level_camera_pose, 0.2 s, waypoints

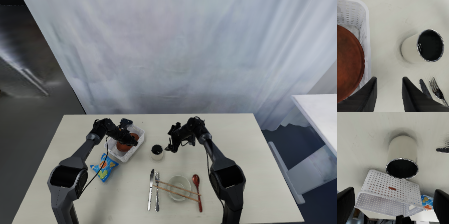R 28 779 474, -50 85 14, -16 7 -98, 86. L -164 808 481, 46 87 18, 79 -32 -52, 26. Camera 955, 2 75 66, 100 -3 0
R507695369450585514484507402086 L459702370546587518579468448026

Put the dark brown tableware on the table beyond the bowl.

R519692368457587524476515404086 L455703371542589518574477437025
